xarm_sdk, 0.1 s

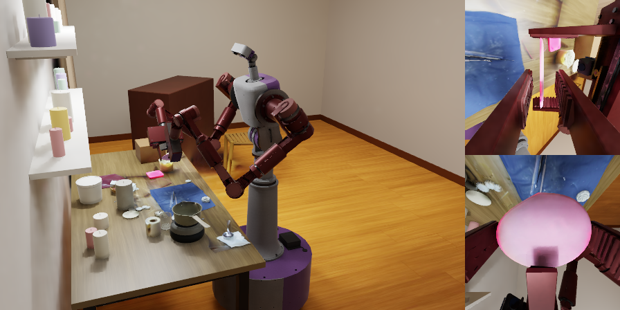R 488 -1 193, 0 71 -70, -100 0 0, 79. L 490 19 216, 0 -69 -72, 0 -72 69, 21. Base. Head 0 57. Camera 839 1826 873, -32 -88 -34, -94 34 0
right.set_servo_cartesian([488.2, -1.2, 193.5, 180.0, 45.6, -90.0])
right.set_gripper_position(730)
left.set_servo_cartesian([489.8, 18.8, 216.0, 136.0, -0.1, -0.1])
left.set_gripper_position(196)
base.move(0.0, 0.0, 0.0)
head.move(0.0, 57.3)

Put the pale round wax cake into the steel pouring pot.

right.set_servo_cartesian([488.2, -1.2, 193.5, 180.0, 45.6, -89.9])
right.set_gripper_position(693)
left.set_gripper_position(106)
head.move(0.0, 57.2)
